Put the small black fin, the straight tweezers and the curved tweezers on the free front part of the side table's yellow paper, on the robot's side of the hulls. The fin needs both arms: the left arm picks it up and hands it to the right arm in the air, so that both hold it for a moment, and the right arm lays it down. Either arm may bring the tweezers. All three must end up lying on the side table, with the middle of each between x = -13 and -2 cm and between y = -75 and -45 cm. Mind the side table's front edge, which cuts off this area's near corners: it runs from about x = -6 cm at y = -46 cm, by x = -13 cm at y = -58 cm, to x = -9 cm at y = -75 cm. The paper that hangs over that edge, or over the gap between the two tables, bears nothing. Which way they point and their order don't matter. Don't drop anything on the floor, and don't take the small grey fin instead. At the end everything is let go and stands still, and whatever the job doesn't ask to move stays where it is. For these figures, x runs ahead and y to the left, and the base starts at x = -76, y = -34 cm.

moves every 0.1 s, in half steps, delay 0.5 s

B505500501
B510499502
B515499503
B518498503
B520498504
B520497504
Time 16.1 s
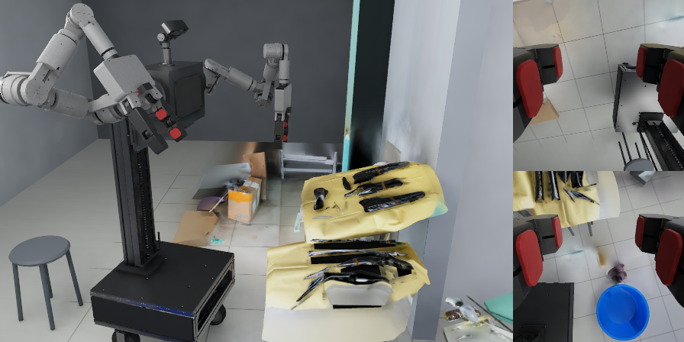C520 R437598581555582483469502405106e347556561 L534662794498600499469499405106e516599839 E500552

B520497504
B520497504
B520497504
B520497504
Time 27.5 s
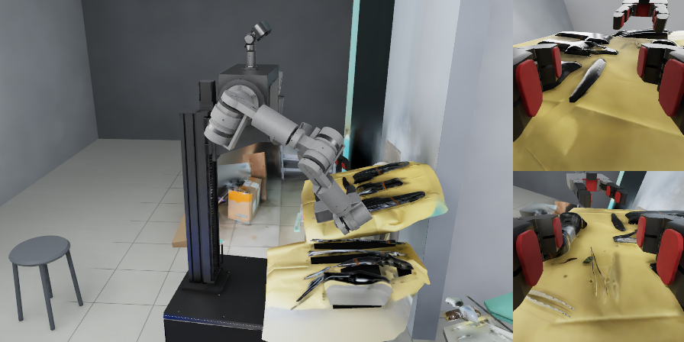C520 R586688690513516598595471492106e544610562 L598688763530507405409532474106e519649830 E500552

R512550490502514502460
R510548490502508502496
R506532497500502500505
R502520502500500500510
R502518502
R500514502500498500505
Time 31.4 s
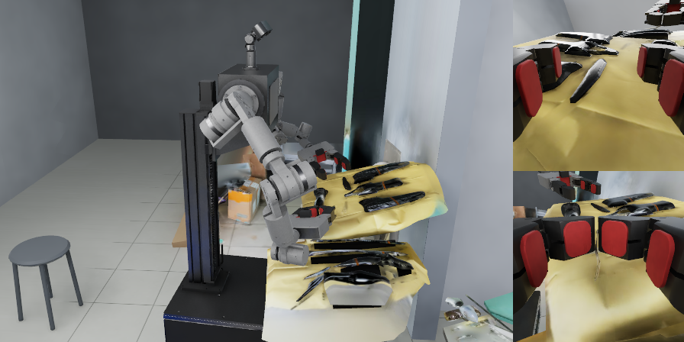C520 R566694661547509588587481455002e512620537 L598687763530507405409532474106e519649830 E500552

R435546406510530508499
R461554442505518505499
R484562476
R496548491
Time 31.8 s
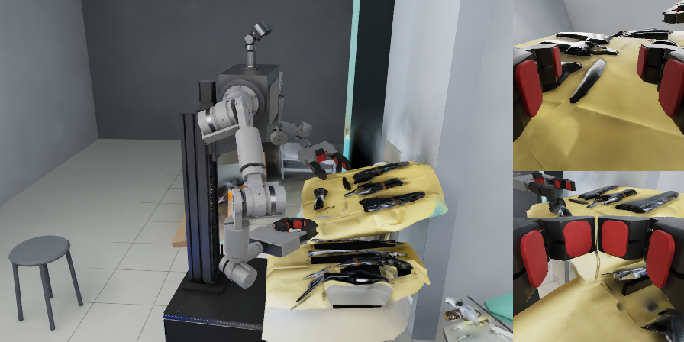C520 R551698639568506573574490433002e491628534 L598687763530507405409532474106e519649830 E500552

R499532496
R500514500
hold
hold
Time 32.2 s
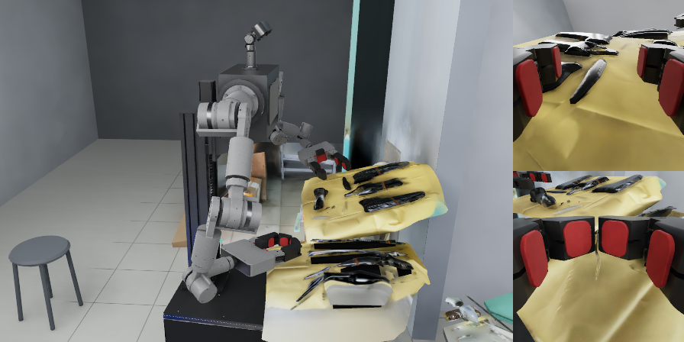C520 R539709623579507561562496421002e476637541 L598687763530507405409532474106e519649829 E500552

hold
R500496500500500500540
R500494500500500500540
R498490498500500500535
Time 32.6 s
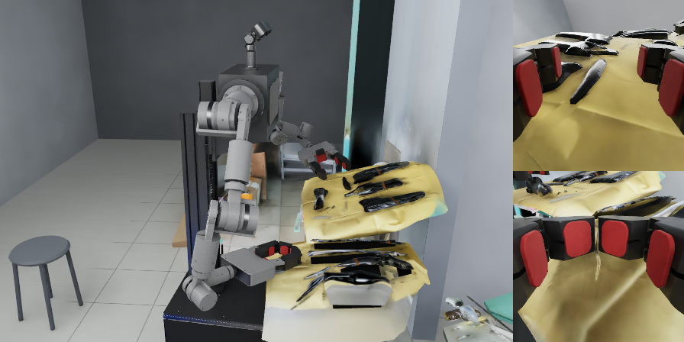C520 R540715622579507561561496421002e475643548 L598687763530507405409532474106e519649829 E500552

R498486498
R495476497
R495464497500500500508
R499434506500494498540
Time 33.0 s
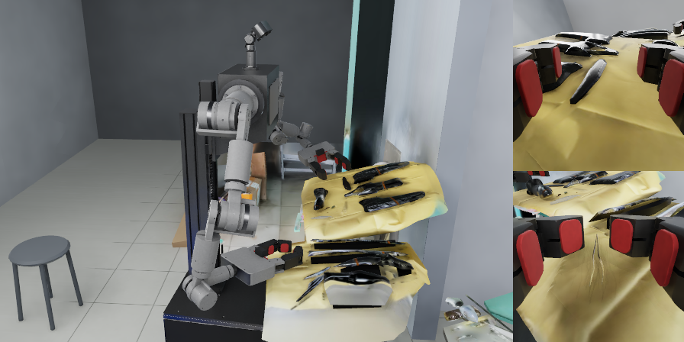C520 R540714622579507561561496421028e475642547 L598687763530507405409532474106e519649829 E500552

R501410518498490498540
R514438534491472497538
R529476546487456494521
R540490554486452492500
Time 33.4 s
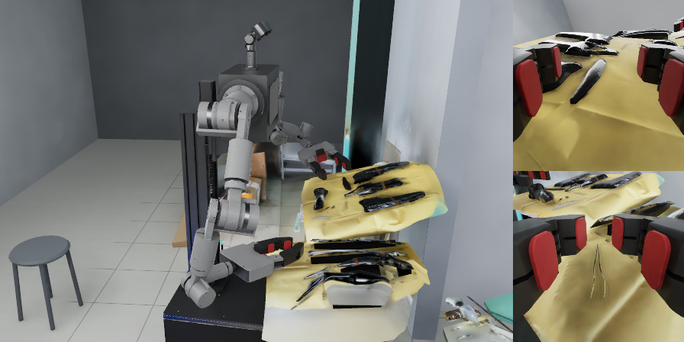C520 R539710622579506561561497421046e476638543 L598687763530507405409532474106e519649829 E500552

R540492564487450494500
R543492568486450492500
R545492567486452492500
R541490570486450492500
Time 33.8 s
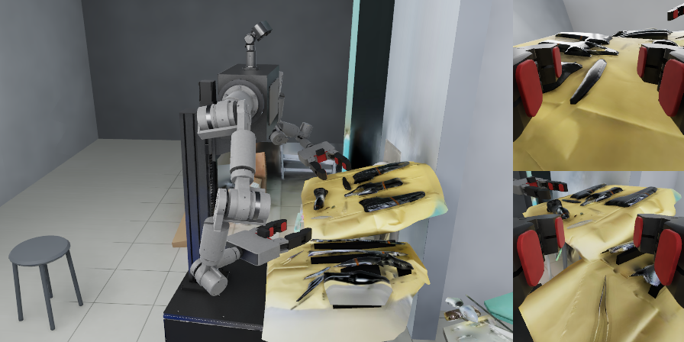C520 R540697628569508572573493432105e485625531 L598687763530507405409532474106e519649829 E500552

R541490568486450492500
R541490568489450494500
R539492570489450494500
R537490573488450492500
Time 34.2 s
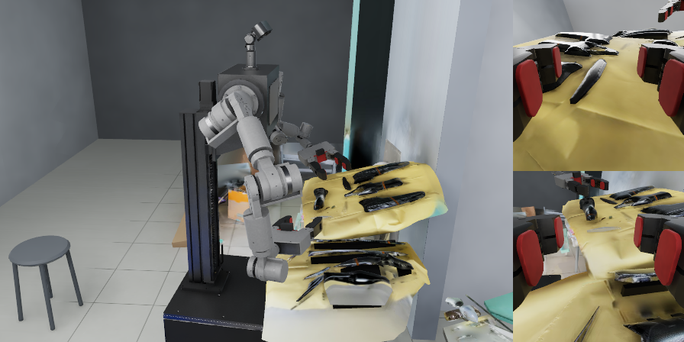C520 R549695642539513591592484463106e507613530 L598687763530507405409532474106e519649829 E500552

R537490573488450492500
R528498554489458494500
R509494539493470497500
R502490546489470494500e517558643
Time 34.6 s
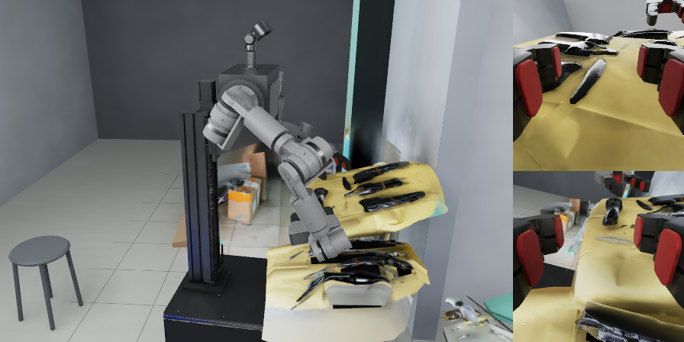C520 R559695656504521598598478500106e531607543 L598687763530507405409532474106e519649829 E500552

R502494532491478497500
R500500514502486502500
R508516511500494500500e504556487
R511512514502492502500e505554485 L500494500
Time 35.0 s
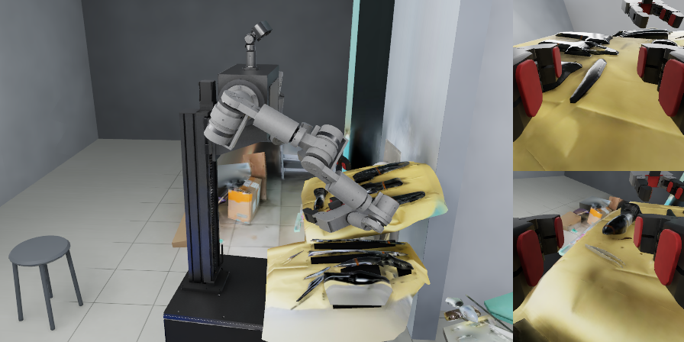C520 R568693668475530592591474533106e548611573 L598687763530507405409532474106e519650829 E500552

R511508527500494500500 L498488500
R513512516502492502500e512536486 L498486498
R507508503502494502500e506524479 L498484498
R502504500503496504500e503512481 L498482498
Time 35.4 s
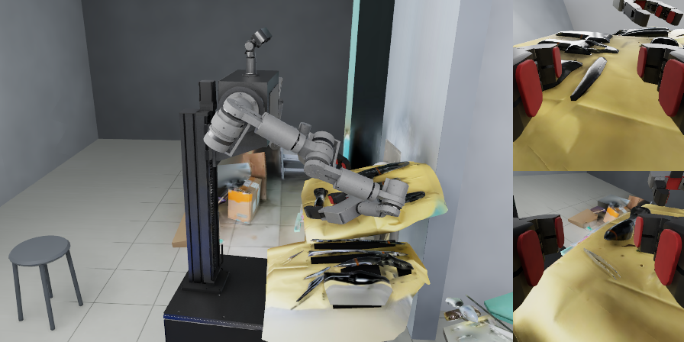C520 R568693672464535587585475546106e551621589 L598689764530508405409533474106e516657829 E500552

Re497504484 L498482498e495496495
R502504498e492498489 L496482499e501476494
Re488490502 L496478499e505466491
Re485490509 L498480498e508462490
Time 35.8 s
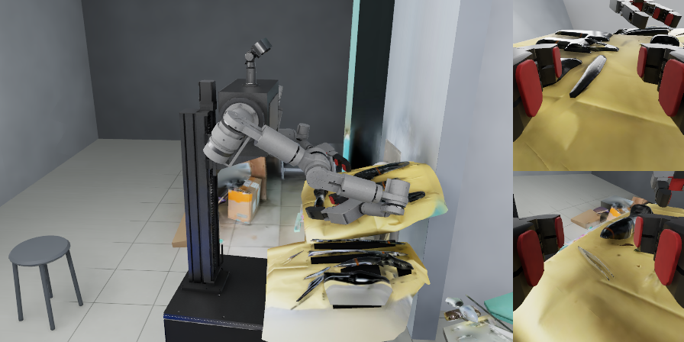C520 R570695676461534585584475548106e552628588 L599690764530507405409533474106e513666829 E500552

R504504497e485490507 L500484498e510462488
Re487488504 L500490498e510462490
Re487488506 L498494498e512462490
Re485490507 L498496500e512462488
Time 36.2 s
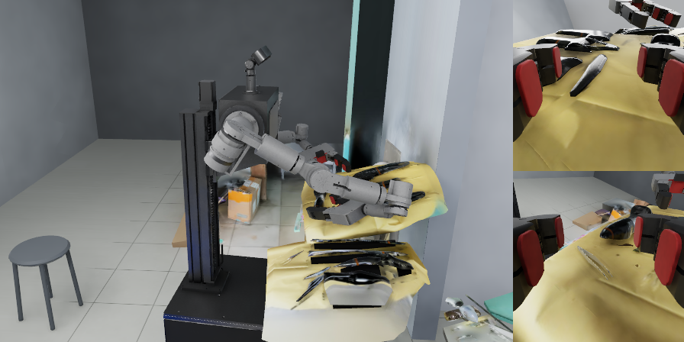C520 R571694676459533585583475550106e554630585 L599689764530507405409533474106e511672830 E500552

Re485490509 Le514462487
Re485488509 Le514462487
Re485488509 Le514462487
R501520504498498500467
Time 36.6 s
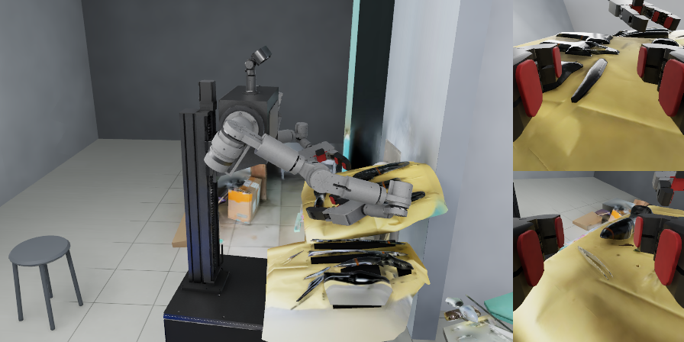C520 R570695676459533585583475550106e554630585 L598688763530507405409533474106e510672830 E500552

R499538506498498500467
R503540504 L500504500e496530501
R506530501500500500507
R508526499500500500509
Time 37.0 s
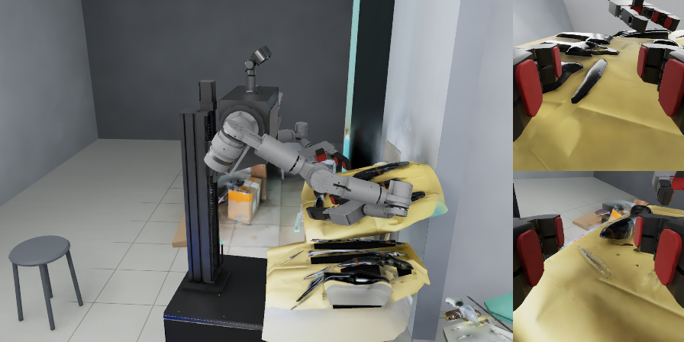C520 R571695676459533585583475549106e554631585 L598687764530507405409533474106e510672830 E500552

R508518499e504530499 L500492500e494538503
R504518499e506532501 L500494500e497546505
R504514499500498502508 L500494498
R504512499500498500460 L500490498
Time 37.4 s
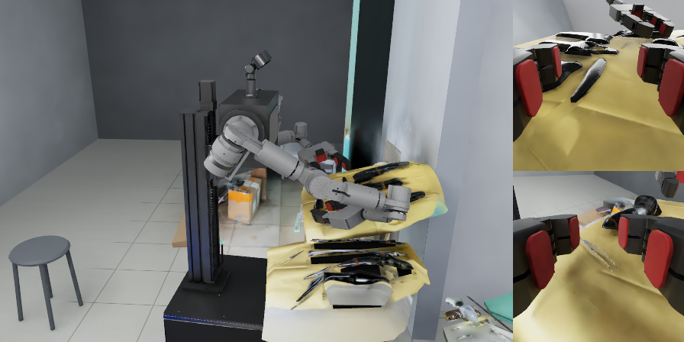C520 R571701677459534585583476550070e554637585 L598688763530507405409533474106e510677830 E500552

R502512500500500498460 L498486500e498494498
R500500500500500500485 L498482500
R500500500500500500484 L500482498
R506504499 L500488498
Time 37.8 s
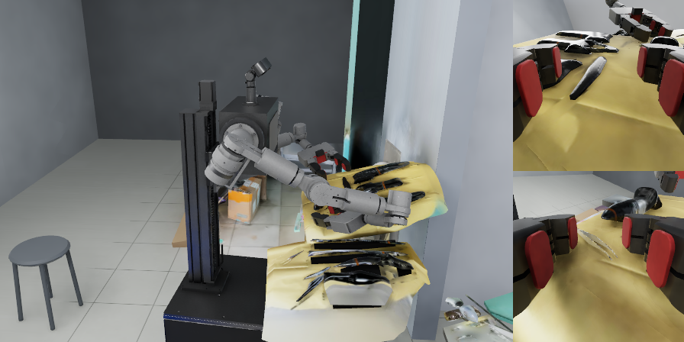C520 R572704677459534585584476549071e554642585 L598689764530507405409533474106e509683831 E500552

R500492500 L500494500
R498496500 L500496500
hold
hold
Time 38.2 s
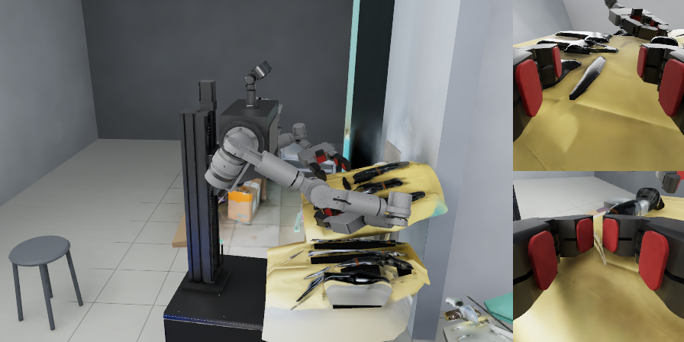C520 R572704677459533585584477550006e554644585 L598688763530507405409533474106e509685831 E500552

hold
hold
R498496500
R498492500502500500499
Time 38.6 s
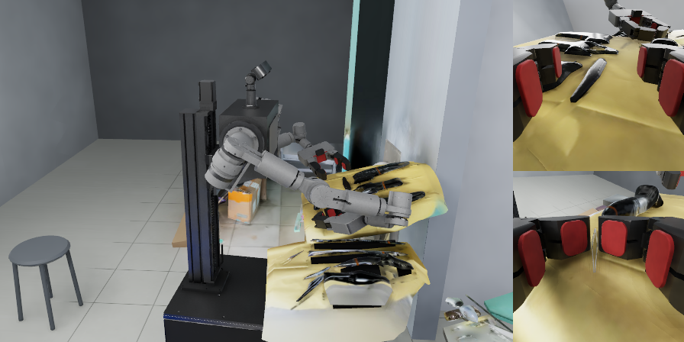C520 R572705677459534585584477550002e554644585 L598688763530507405409533474106e509685832 E500552

R494478501
R490466500
R486452500
R484446501e447600487
R490468500e449612487 L500506500e499512496
R485488497e468570491 L498518500
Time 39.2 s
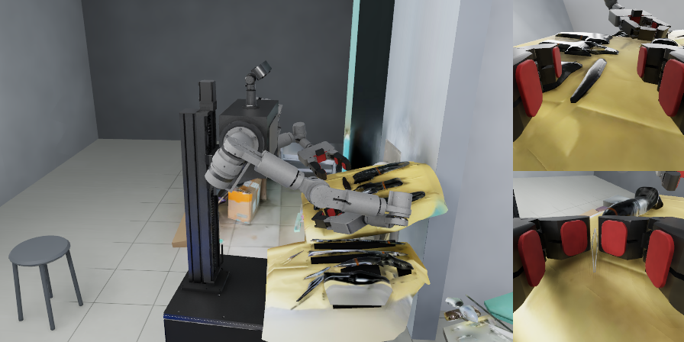C520 R572704677459533585584477550002e554644585 L598688764530507405409532474106e509684831 E500552

R491500497 L498512500
L500506500
hold
hold
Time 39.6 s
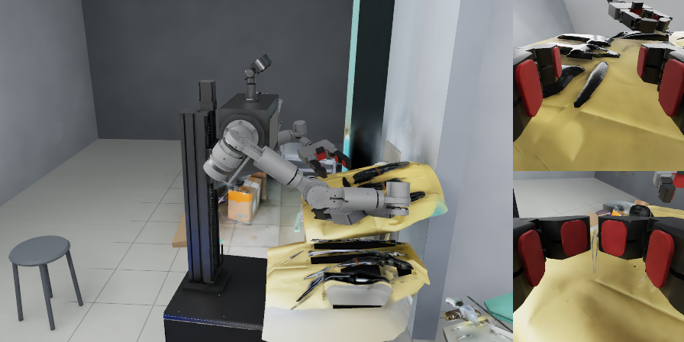C520 R571695677459533585583476550002e551645584 L599685764530507405409533474106e509679831 E500552

hold
R478500457504522501499 L500506500
R456502414511544504499 L500508500
R438510387514556508499e284670448 L500508502
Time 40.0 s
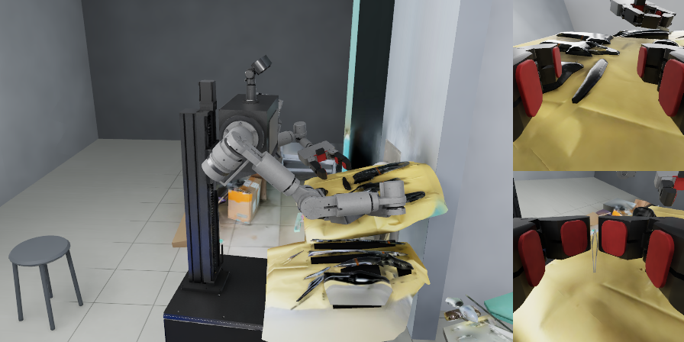C520 R569694676459533585583476550002e544656582 L599687764530508405409532474106e510680831 E500552

R433516380512560508499e277628467 L500508502
R439514393512554508499 L498508500
R444514400514550508499 L498508500
R446514402514550508499 L500510500
R448516402514552508499 L500510500500500498500
R446518402513552506499 L500508500
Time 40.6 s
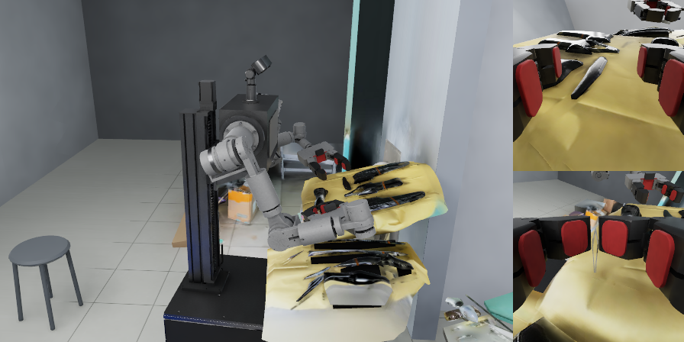C520 R562694660486525596595476520002e517679576 L599688764530508405409532473106e509680831 E500552

R446518402513552506499e381484562 L500508502
R448520402514552508499e402478564 L504516501
R450524401514552508499 L506524499
R456534410513550506499 L506524499
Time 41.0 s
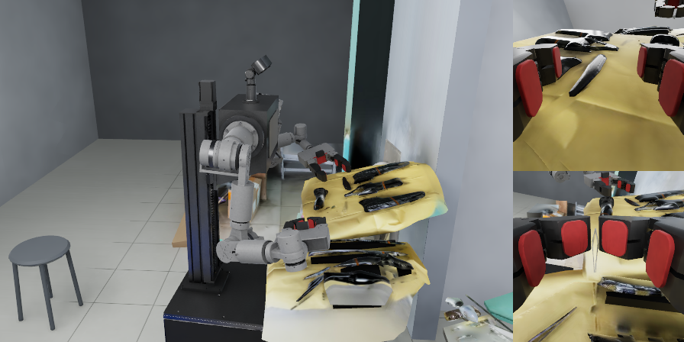C520 R551696638524516596596481479002e477688577 L599690764530507405409532474106e510681830 E500552

R460542422511546504499 L506520499
R474556448507526503499 L504512499
R490570467502506502499 L504508501
R499554482 L502508500500500500460
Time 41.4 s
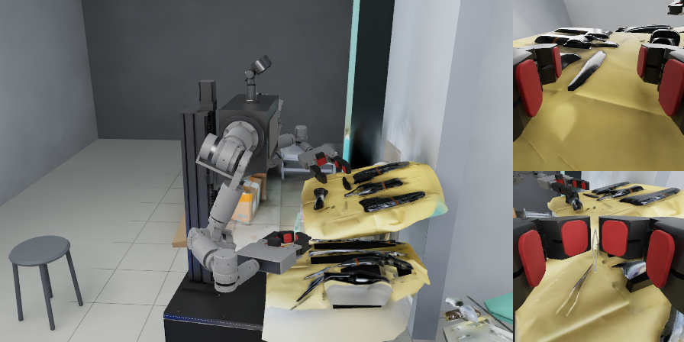C520 R540700616559509580581489442002e452685589 L599693764530507405409533474106e511681830 E500552

R501536492 L500508500500500498460
R500518498 L502506502502498498460
R500506500 L500504500502500498460
L502504502500500500496
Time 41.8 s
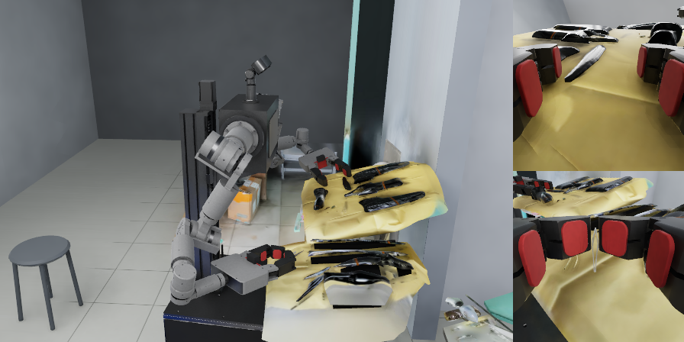C520 R532710602577506564564495423002e443681595 L600696764530507405409532474106e513681830 E500552

L502504502500500500479
hold
hold
L500504500
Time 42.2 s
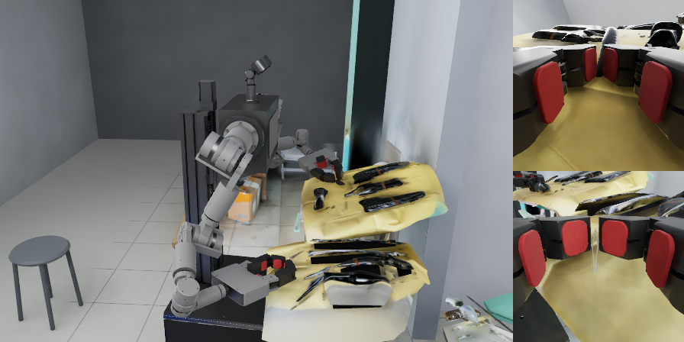C520 R532717600576506564564495424002e445682590 L600696764530506405409533474019e513681829 E500552

L500504500
L502504500
L502506500
Re489496498 L500504500
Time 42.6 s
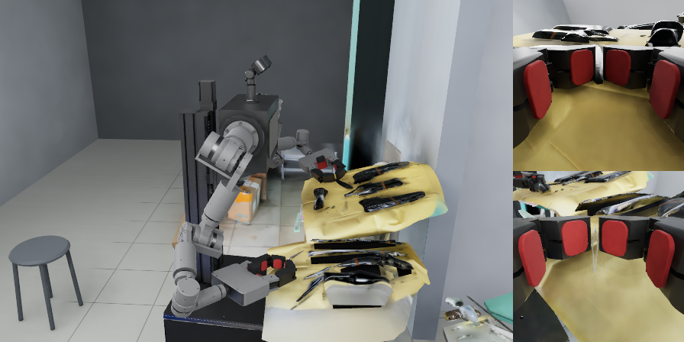C520 R533717601576506564564495424002e445682590 L600697764530506405409533474002e513681829 E500552

Re489496498
L502504502
L502504502
hold
hold
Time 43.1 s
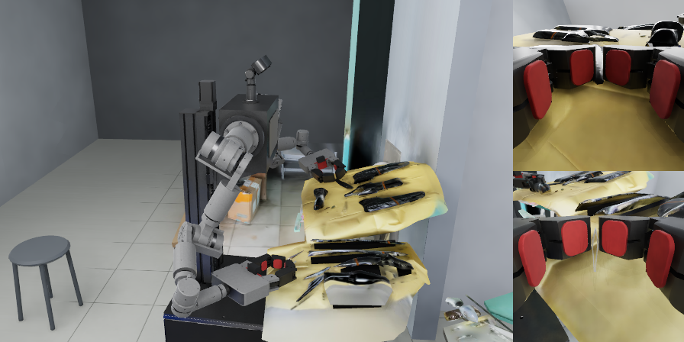C520 R533717601576506564565495424002e445682590 L600697764530505405409533473002e513681829 E500552

hold
hold
hold
hold
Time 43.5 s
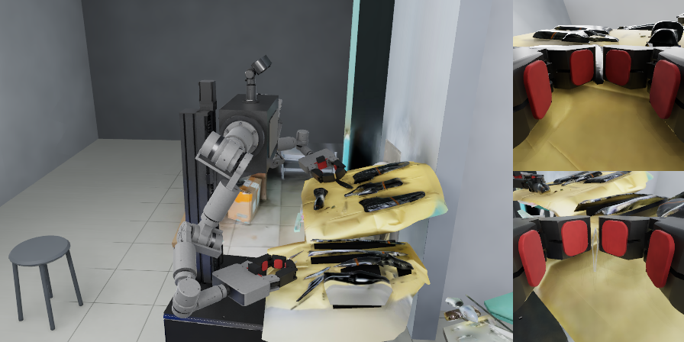C520 R533717600576506564564495424002e445682590 L600697764530505405409533473002e513681829 E500552

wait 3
R500496500500500500540 L498496500
R500494498500500500540 L496488501
R498492498500500500529 L492476501
R498488500 L490464500
R496476499 L480436489
R493466497500500500509 L472414481
R504430511500496498540 L480440443504512501498
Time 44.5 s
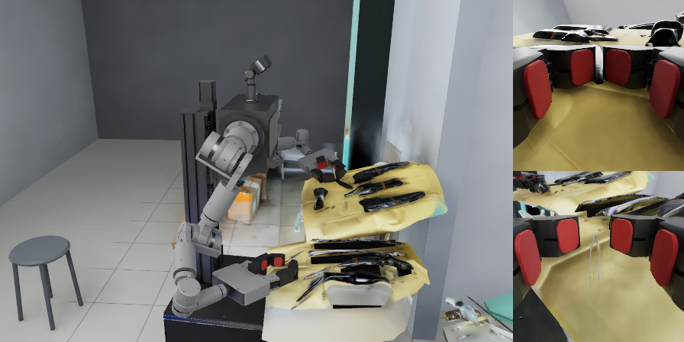C520 R533716600576506564565495424032e444682590 L600697764530506405410534474002e512681829 E500552

R515396528498492498540 L488474407506522501498
R545418561495480495539 L494488397506522499498e555516478
R574452589492470491522 L496492397506520501498e560518469
R586466594490468492505 L496492395506522501498
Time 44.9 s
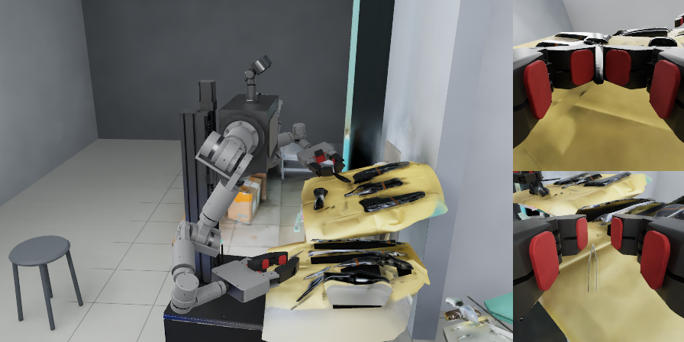C520 R533712600577506564564495424045e443681591 L596686763530507405410534474002e509681829 E500552

R586466596491468494500e608540493 L495492395506522499498
R589466598490468492500e627538495 L497492395508520499498
R588468596490470492500 L495494395508520501498
R586466596490470492500 L494494397506520501498
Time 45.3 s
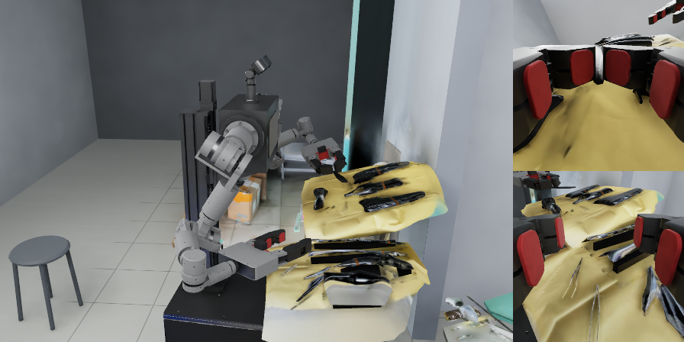C520 R538696609569506572572491431105e446682593 L594680743516511402407534489002e515683827 E500552

R588466596490468492500 L496494399506520499498e582498447
R588466596490468492500e652488497 L498494419504516499498e568496449
R588466596490470492500e653474505 L498494441504512499498
R573472576493476493500 L499498470502506500498
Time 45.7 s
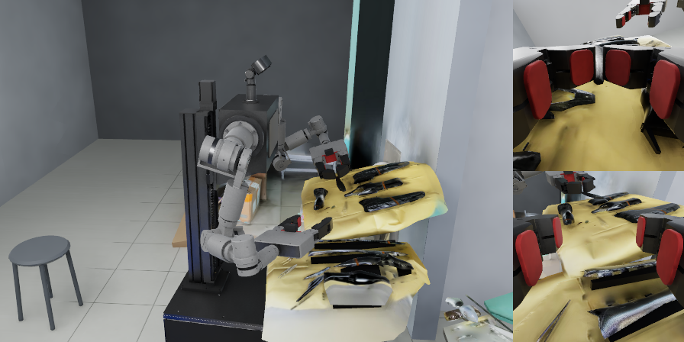C520 R557689630550508586586483452106e468689591 L592679721500517401406534506002e529684821 E500552

R555480559495480495500 L501500492
R528490530498490498500
R507496507
hold
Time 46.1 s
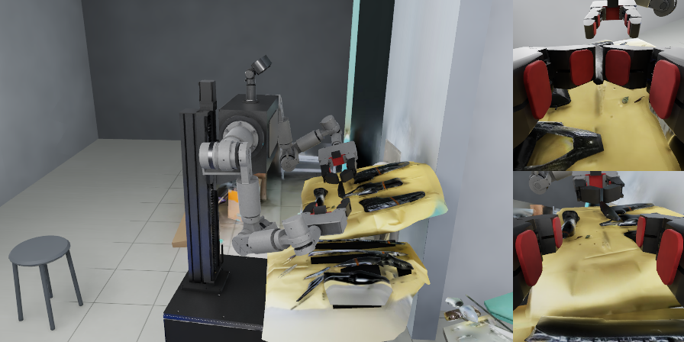C520 R576681651530512595593475474106e495689589 L592677701488521403408535519002e543684813 E500552

hold
hold
R509514527500500500464
R516524556500500498464
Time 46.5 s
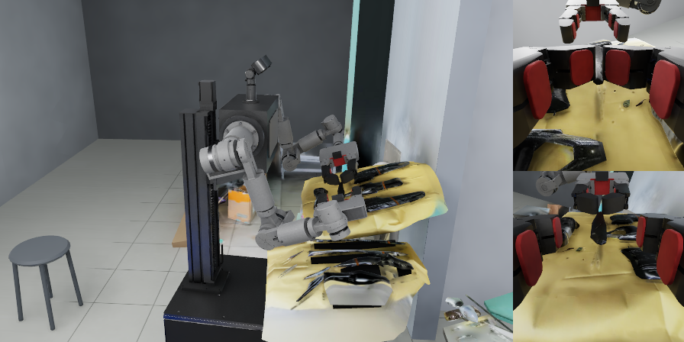C520 R586677662519514597595471486106e513684589 L592676699487521403408535520002e545683812 E500552

R514518558500500498491
R511510553
R509506537500500500460e487508494
R504504524500500500460e486510476
R502504514500500500484
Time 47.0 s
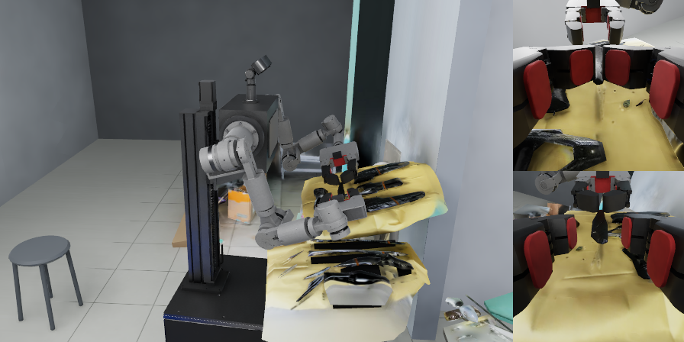C520 R586679665519514597595471486064e512684591 L592677699487521403408534520002e545683812 E500552

R501504508
R503502508
R501502508e491504473
R501502506e488506466
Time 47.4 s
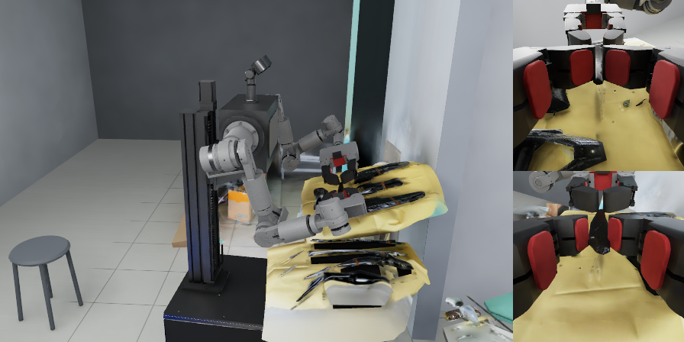C520 R589681676518514597595471486016e511685595 L591676699486521403408535520002e545683812 E500552

R501502504
hold
hold
hold
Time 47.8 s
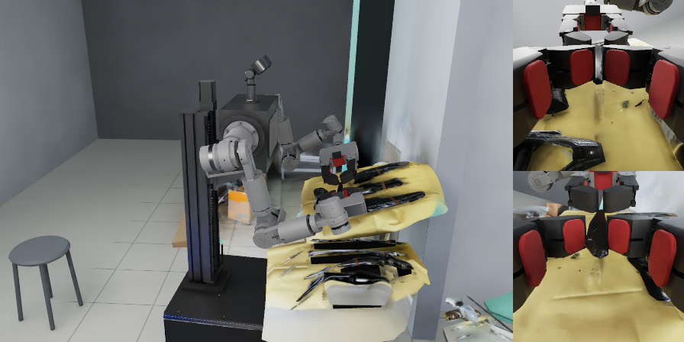C520 R589681678518514597595471486003e510686594 L591677699486521403408535521002e545683811 E500552

hold
L500500502500500500540
L500500502500500500540
L499498506500500500540
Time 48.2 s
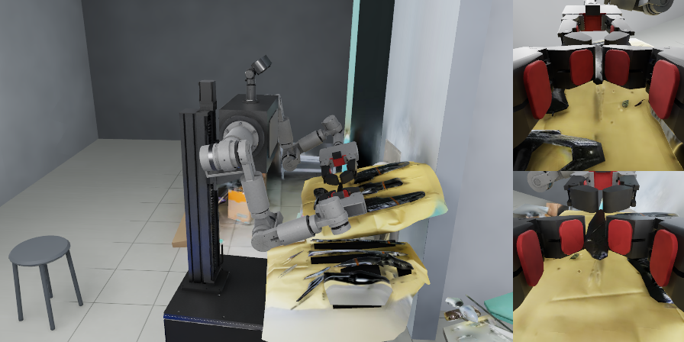C520 R589682678518514597595471486003e508687591 L591677699486521403408535521002e545683812 E500552

Re494502479 L500496510500500500540
R470512455501506504498e451514466 L503488526500500500540
R441524409501512506498 L501480540500502500530
R429530397501514506498 L502470559500502500513
R429526397503514506498 L503462575
R431526396503516508498 L505456584
